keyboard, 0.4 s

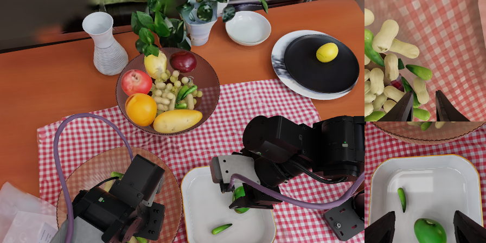R 102 568 109, -54 82 -19, -12 14 98, 56. L -78 638 63, 14 99 8, 97 -12 -22, 21. Camera 698, 0 91 42, 100 0 0

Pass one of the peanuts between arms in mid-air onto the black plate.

R> x1 L> a2 f23 s3 k3 j2 x1
